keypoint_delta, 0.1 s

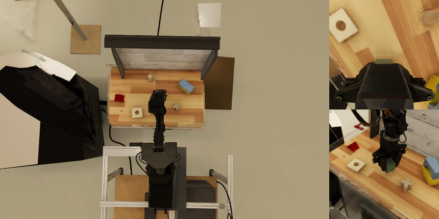R -13 1241 163, 0 100 1, 45 -1 89, 29. Camera 1287, 0 99 11, 100 0 0

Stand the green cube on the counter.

R498510499503501509494501491
